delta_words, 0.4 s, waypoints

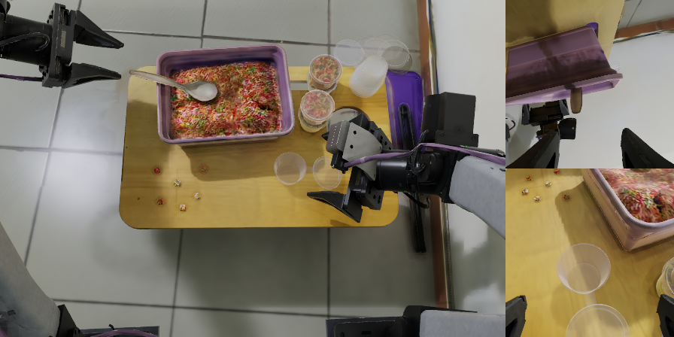R 123 655 210, -79 57 24, 27 -2 96, 90. L -191 595 352, 86 51 8, 3 -20 98, 41. Camera 717, 2 95 30, 100 -2 0

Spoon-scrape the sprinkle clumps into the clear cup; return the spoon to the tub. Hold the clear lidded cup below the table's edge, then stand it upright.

R left 6 up 4 near 4 tipnear 1 ccw 1 tipleft 2 L right 3 down 1 near 6 tipnear 4 ccw 1 tipright 3 close 1
